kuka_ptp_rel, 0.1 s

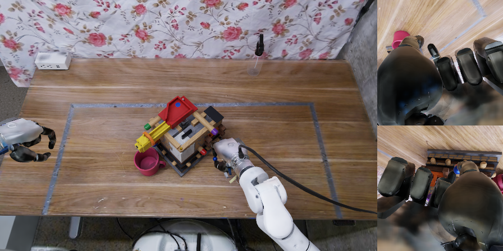R joints -56 -42 -25 -135 -58 -26 49, 489 -94 137, 10 28 -95, -99 -3 -11, 11, tips 4 -161 235, 4 -180 236, 9 -150 145, 31 -152 139, 49 -153 126. L joints 83 64 -42 -106 8 -27 -50, 446 398 274, -1 -25 -97, 100 -6 0, 12, tips -30 160 222, -29 180 219, -17 159 128, 3 163 122, 21 171 111. Camera 109 -12 1041, 49 1 -87, 2 -100 0

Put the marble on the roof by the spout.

R: PTP_REL {A1 3.75, A2 2.05, A3 -2.35, A4 0.57, A5 -2.86, A6 -0.93, A7 2.57}
R: GRIP(0.0)
L: GRIP(14.3)
